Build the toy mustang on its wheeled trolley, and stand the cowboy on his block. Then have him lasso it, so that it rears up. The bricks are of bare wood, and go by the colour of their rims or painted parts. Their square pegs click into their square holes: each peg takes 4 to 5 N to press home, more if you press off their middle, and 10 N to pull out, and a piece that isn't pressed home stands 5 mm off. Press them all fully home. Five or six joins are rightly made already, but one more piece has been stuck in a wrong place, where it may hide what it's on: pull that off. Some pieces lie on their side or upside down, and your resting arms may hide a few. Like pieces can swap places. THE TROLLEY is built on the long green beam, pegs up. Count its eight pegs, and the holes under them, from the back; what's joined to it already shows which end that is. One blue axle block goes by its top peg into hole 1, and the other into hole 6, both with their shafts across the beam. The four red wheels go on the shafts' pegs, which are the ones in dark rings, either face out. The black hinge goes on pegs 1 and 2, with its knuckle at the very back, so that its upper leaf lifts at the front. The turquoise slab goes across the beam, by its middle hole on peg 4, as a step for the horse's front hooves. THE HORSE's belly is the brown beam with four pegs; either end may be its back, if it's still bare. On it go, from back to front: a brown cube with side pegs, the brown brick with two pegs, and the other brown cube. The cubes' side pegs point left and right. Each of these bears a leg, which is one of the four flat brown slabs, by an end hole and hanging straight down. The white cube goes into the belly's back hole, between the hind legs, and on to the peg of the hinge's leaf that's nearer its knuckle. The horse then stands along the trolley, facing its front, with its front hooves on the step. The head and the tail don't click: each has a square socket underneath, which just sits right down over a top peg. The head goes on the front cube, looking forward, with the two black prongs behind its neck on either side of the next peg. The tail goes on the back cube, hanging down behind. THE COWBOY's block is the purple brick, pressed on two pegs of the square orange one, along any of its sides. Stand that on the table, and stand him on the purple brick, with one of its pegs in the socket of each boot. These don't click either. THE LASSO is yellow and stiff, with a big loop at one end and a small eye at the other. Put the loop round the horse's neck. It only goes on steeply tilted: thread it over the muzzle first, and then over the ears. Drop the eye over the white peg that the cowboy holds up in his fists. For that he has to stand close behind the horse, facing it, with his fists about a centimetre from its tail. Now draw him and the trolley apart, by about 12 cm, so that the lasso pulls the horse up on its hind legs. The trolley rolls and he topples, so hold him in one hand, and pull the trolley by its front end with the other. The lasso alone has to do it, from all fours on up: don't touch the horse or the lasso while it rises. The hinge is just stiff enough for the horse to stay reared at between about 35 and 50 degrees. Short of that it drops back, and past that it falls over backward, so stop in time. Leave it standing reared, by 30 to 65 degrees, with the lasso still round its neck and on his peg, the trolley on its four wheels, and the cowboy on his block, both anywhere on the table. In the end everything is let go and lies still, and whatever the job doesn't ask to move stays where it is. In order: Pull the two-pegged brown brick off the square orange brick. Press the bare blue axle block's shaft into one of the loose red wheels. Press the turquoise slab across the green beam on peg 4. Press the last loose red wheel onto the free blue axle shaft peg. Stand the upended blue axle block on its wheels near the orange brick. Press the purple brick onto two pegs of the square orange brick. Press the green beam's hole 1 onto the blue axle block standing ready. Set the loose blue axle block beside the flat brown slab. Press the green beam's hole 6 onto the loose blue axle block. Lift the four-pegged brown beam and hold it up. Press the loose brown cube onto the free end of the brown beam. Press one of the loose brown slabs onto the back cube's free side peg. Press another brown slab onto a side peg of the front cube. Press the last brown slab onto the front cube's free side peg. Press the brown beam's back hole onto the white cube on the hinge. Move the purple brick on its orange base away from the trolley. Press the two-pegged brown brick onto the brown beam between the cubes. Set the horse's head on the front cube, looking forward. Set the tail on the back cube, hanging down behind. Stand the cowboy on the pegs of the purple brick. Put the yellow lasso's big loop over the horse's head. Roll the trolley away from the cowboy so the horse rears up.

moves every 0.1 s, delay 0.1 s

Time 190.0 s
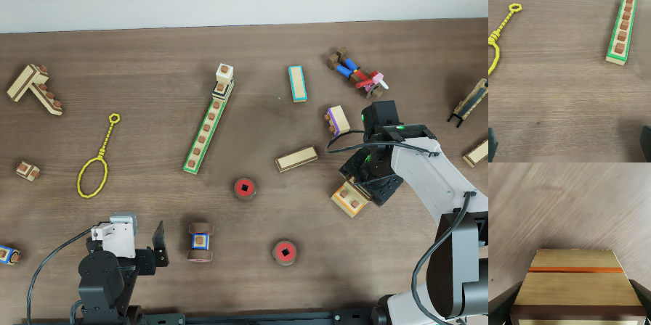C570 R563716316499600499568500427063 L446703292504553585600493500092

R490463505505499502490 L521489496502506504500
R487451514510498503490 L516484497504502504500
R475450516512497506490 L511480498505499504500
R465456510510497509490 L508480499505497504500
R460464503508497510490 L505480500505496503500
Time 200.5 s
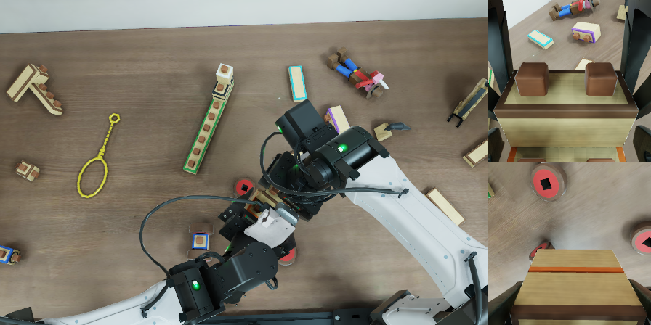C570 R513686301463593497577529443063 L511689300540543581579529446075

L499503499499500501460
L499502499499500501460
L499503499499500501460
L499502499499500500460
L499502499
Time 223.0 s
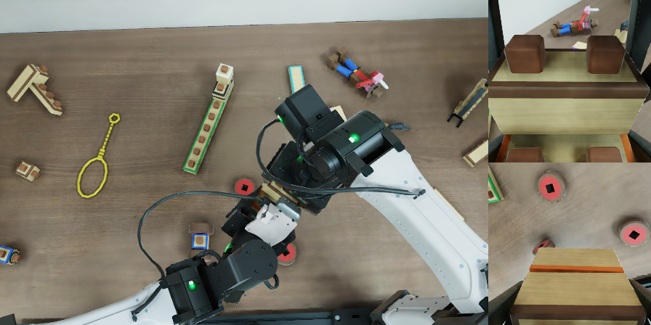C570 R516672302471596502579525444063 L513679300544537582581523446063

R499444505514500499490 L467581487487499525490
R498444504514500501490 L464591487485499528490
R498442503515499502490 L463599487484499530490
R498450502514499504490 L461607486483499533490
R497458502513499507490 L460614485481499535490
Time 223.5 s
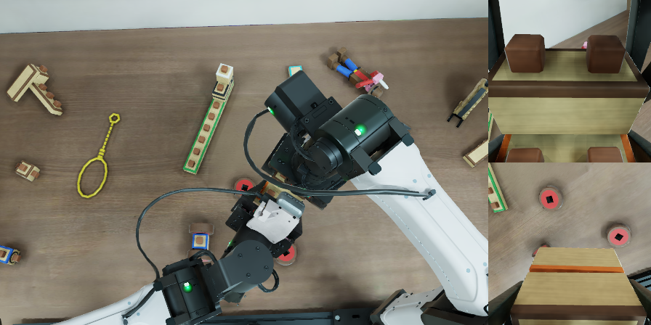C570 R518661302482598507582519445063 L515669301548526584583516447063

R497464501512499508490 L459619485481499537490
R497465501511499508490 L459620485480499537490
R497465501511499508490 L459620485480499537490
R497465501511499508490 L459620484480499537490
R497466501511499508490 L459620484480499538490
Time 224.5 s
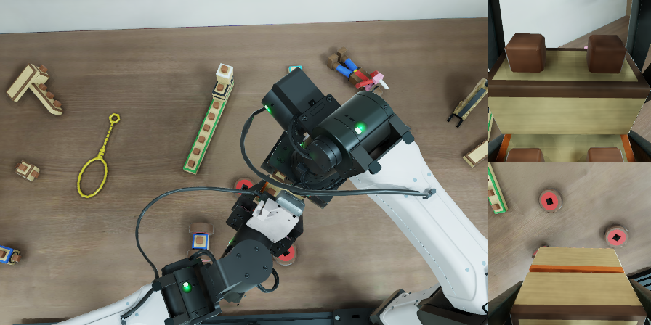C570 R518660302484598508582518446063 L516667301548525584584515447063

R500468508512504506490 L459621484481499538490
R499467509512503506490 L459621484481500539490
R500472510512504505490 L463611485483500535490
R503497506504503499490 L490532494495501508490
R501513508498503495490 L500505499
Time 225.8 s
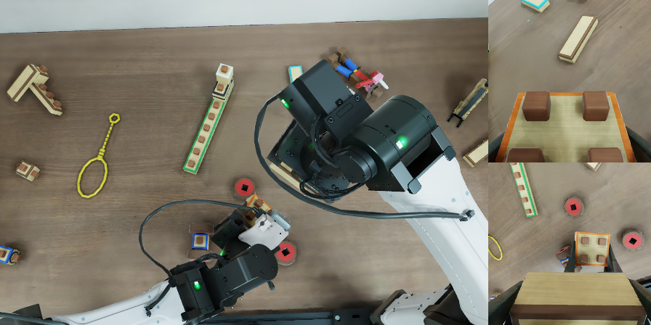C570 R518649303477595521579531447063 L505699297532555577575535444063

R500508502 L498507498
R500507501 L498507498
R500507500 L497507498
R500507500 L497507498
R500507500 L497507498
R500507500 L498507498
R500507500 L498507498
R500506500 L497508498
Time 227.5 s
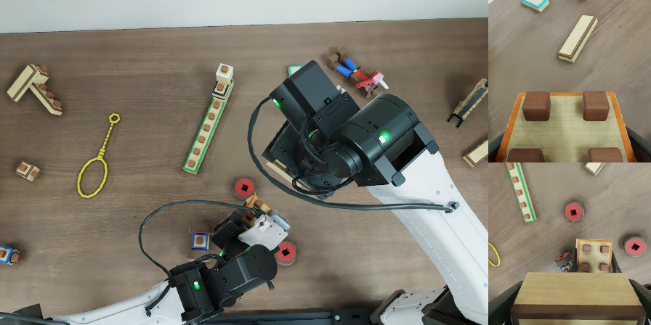C570 R516653306477595523578532447063 L505700297532555577575535444063

R501514511505496503490 L499503499
R499521518501495499490 L499503499
R497529521498493496490 L510506503498504498490
R494533523496492495490 L521509507498508495490
R494534523495491495490 L527514508497512495490
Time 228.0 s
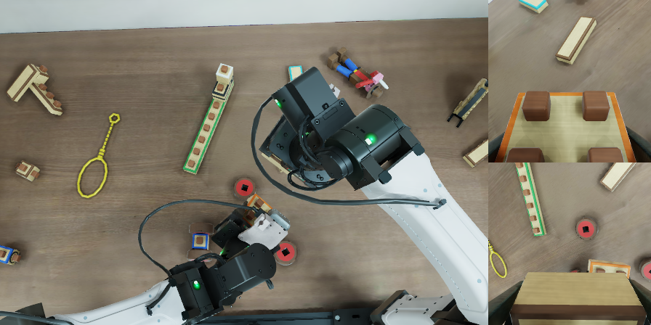C570 R515662314475593528579536450063 L507700298535554577576532443063

R493533523495491495490 L529518505496514496490
R493532523495491496490 L530519504496516497490
R492531523496491496490 L531519503496516496490
R492528525496491496490 L532517504496517496490
R491525527497491497490 L534515504496517495490
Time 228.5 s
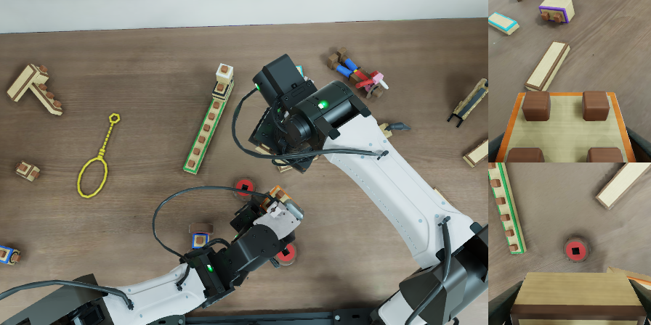C570 R513678324483597518585523453063 L517705303550550570571523433063

R489522530498492498490 L537510505497517494490
R489520531499492499490 L541505507498517492490
R489521532499492498490 L542502508499517490490
R490521532499492498490 L541504507498516491490
R490522533499492497490 L540506506498517491490
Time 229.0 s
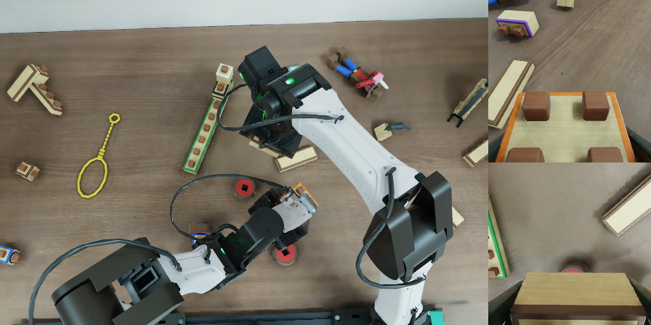C570 R510693334490599509590513458063 L529711307565547559561514422063

R492523532498493497490 L541505507498517491490
R493523532498493496490 L540504507498517491490
R495525531498493496490 L540505507499517490490
R495525530499493496490 L540506506499517490490
R496523527499493496490 L537508505499516491490
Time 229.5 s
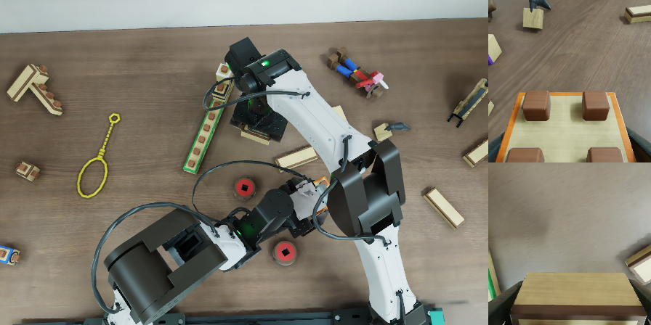C570 R506707346495600503593506464063 L542715312579540546549505413063

R498513520500495497490 L527505502499513494490
R499511515501496499490 L520507500499510495490
R500509511502497500490 L515509500500508496490
R500510510 L513513500500506497490
R500511509 L511514500500505498490
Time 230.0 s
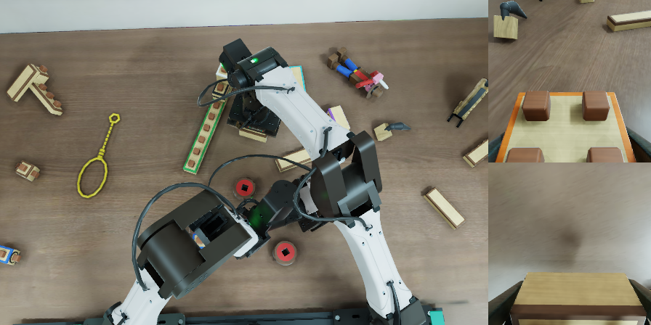C570 R505715351499600501595501468063 L549720313586535537539500408063

R502513507 L511510501500505498490
R503513505499498499490 L510506502501504498490
R504513504 L509506502501504498490
R503512504 L508508501500504498490
R502509505 L507510501500504499490
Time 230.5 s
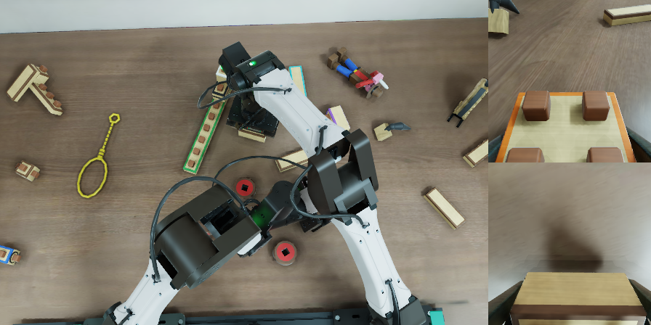C570 R505720352500600501595501469063 L551723314588533534536500407063

R501507506 L506512500499503500490
R502506504 L505512499
R503505503 L504511499
R503505502 L503511499
R503504502 L503511499
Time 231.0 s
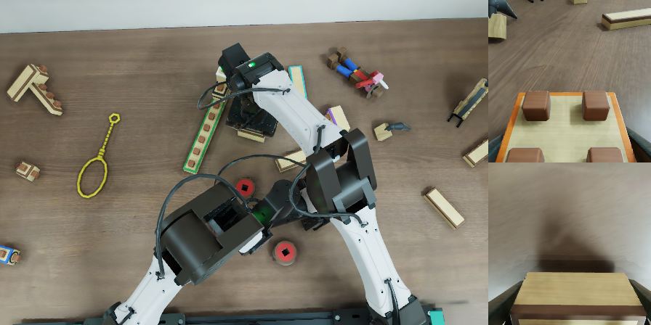C570 R504721353499600502595501469063 L552723314589530533535500406063

R503504502 L503511498
R504504502 L503511499
R504504502 L501511498
R504504502 L501511498
R503504502 L501511498
R503504502 L500511498
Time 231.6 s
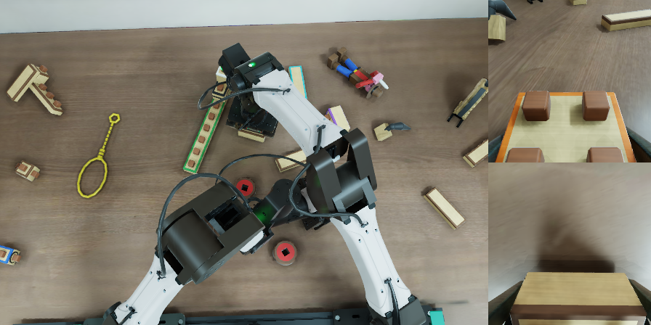C570 R504721353499600502595501469063 L553723315590530533534500406063

R502503502 L500511497
R502502502 L500511497
R501501502 L500511497
R501500502 L500511497
R501500502 L500511498
R501500502 L500510497
R501500502 L500510497
R501500502 L499510497
R501500502 L499510498
R501500502 L500510497
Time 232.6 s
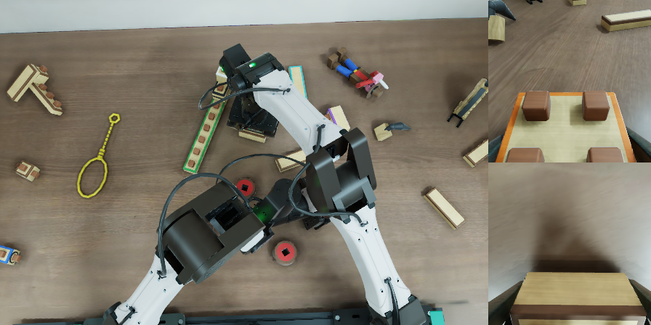C570 R505722353500600501595501470063 L553723315590530533534499406063

L500510497
L499510498
R499498501 L499510498
R499498501 L500510497
R499498501 L500510497
R499501501 L500510497
R499503501 L499510498
R499503501 L499510498
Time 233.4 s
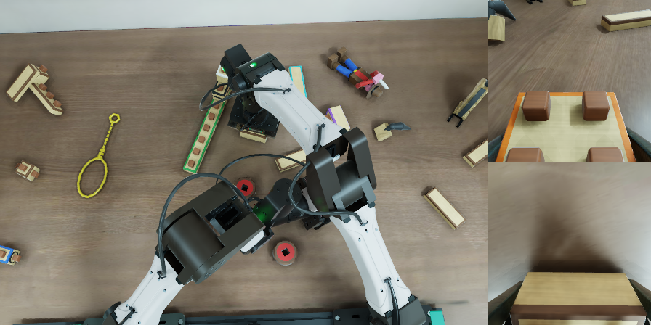C570 R505723353500600501595501470063 L553723315590530533534499406063

R500503499 L500510497
R500503498 L500510497
R500503498 L500510497
R501503498 L499510498
R501503498 L499510498
R501503498 L499510498
R501503498 L499510497
R501503498 L499510497
R501503497 L498510498
R501503497 L498510498
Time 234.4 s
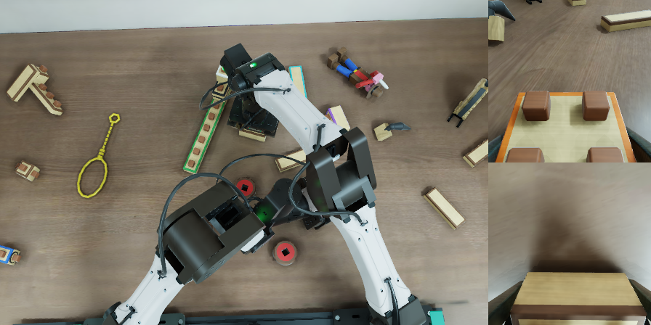C570 R505723354499600502595501470063 L553723315590530532534499406063

R500501498 L499510497
L499510497
L498510498
L498510498
L498510498
L499510497
L499510497
L499510497
L498510498
L498510498
R501499500500500500514 L496512498499500503514
R501497501501500500512 L494513498499500503512
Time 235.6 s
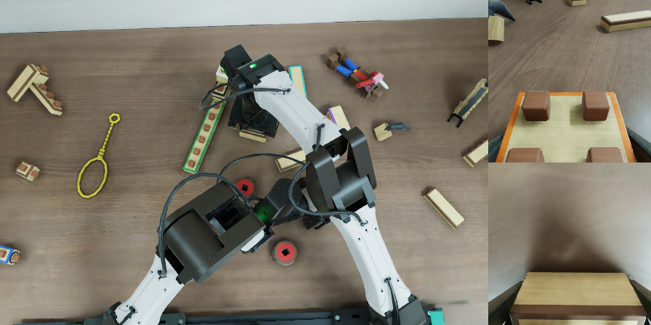C570 R505723354500600501595501470063 L553723315590530532534499406063

R501497501501500500510 L494513498499500503510
R500495503 L495512497498500503500
R500479505503500501500 L483509493498499503500
R500464508505499502500 L472506490498499504500
R499464509506499502500 L472506490497499504500
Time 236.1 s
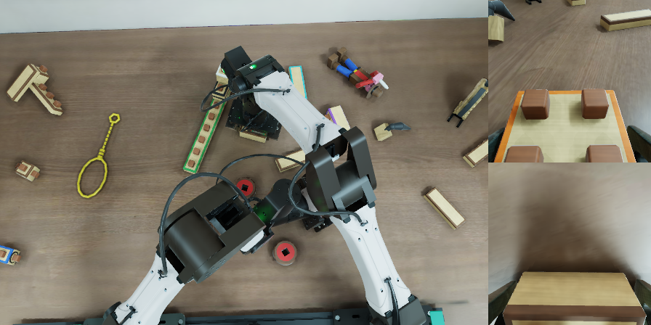C570 R506724353500600500595500470074 L552723314590529532534500406074

R497452515509499504500 L468503489497499504500
R499443514509499504500 L466499487497500503500
R498447516510499505500 L471499489497500503500
R506455522514496503500 L471494501497496502500
R516462524515493501500 L468489512497491501500
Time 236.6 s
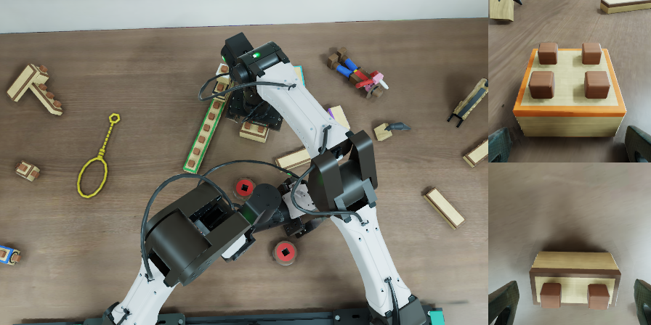C570 R506714355499600503596502471074 L542724311588534533535500406074

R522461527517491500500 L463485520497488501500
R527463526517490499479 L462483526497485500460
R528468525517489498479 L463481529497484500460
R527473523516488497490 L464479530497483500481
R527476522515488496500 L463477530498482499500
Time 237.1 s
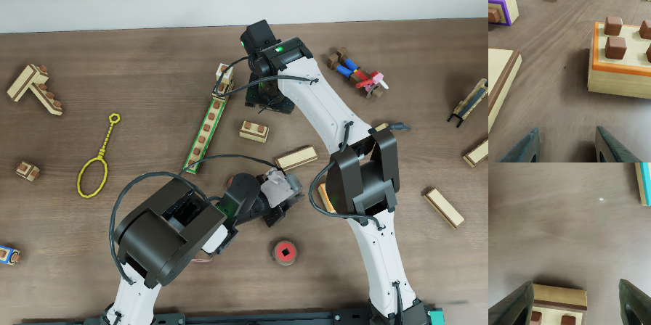C570 R515709366498598522598506482054 L526724320580542543550495414035

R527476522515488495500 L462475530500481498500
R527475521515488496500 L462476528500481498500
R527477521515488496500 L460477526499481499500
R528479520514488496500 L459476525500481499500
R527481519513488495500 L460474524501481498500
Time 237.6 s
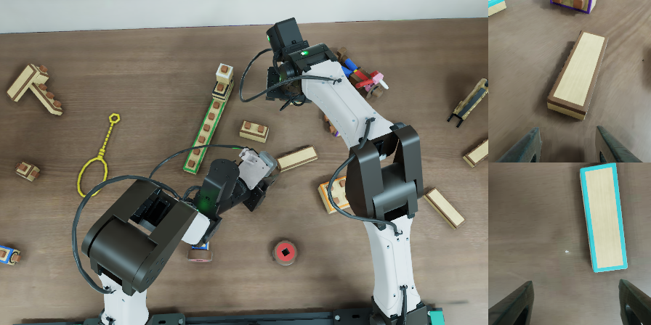C570 R525710373498594535600505494054 L513722329568547556567492426035

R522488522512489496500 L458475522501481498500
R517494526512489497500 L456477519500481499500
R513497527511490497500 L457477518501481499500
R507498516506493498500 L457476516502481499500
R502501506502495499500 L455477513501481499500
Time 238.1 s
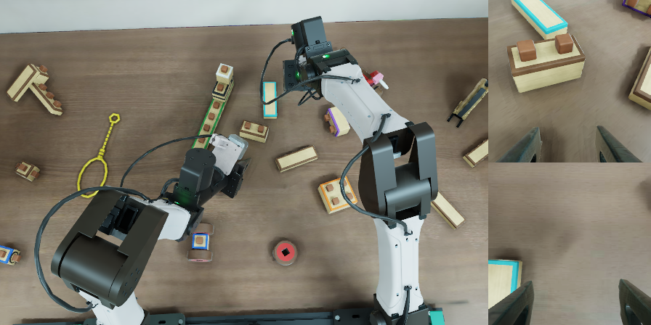C570 R534710384497587550600500506054 L495718337551551569583490445035

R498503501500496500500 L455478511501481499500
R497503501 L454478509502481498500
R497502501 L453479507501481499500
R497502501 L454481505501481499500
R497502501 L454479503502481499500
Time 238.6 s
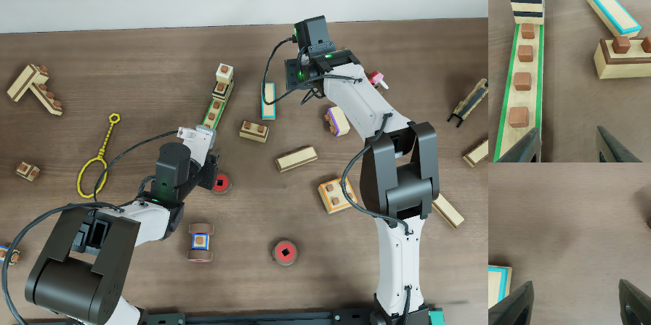C570 R534710384497587550600499507054 L478716340535556575593490464035

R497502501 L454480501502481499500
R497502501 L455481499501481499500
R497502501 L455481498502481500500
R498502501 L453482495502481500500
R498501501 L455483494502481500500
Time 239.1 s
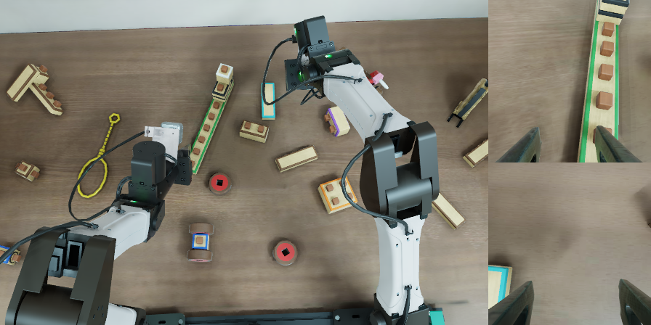C570 R534711384496587550600500508054 L459714339515559579599490489035

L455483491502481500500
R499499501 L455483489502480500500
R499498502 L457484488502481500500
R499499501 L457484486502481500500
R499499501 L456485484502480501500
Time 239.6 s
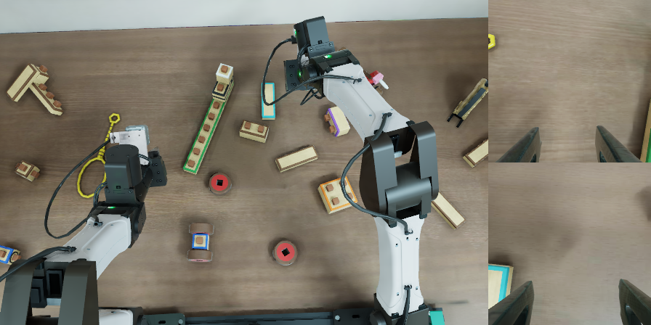C570 R534711384496587549600500509054 L444712335499563578599490509035

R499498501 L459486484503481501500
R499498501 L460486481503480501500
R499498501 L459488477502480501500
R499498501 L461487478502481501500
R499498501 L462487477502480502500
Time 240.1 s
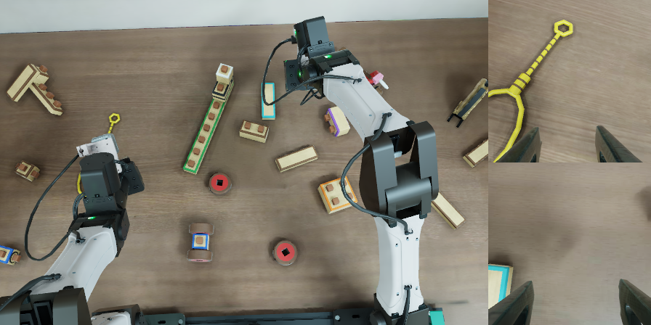C570 R534711384496587550600500509054 L429711328481565573594492532035

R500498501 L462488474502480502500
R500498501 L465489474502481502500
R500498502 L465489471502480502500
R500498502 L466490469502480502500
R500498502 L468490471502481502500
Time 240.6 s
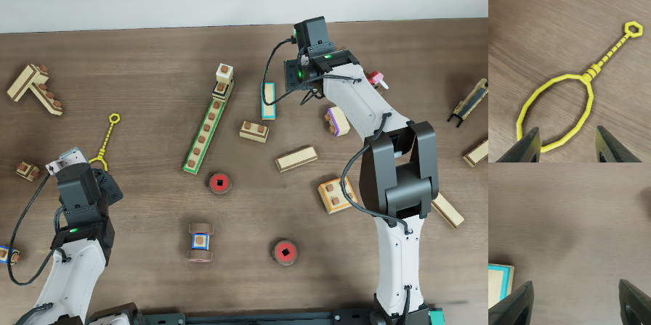C570 R533711384495587549600500509054 L416709318464568564585494553035

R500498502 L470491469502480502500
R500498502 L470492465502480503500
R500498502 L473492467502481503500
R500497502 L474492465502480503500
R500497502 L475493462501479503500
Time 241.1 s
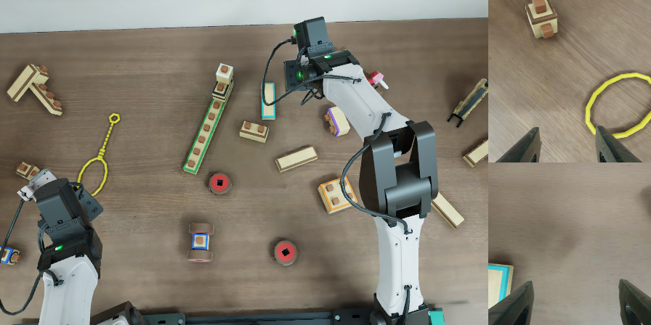C570 R533712384496587549600500509054 L405708305451569552570496571035

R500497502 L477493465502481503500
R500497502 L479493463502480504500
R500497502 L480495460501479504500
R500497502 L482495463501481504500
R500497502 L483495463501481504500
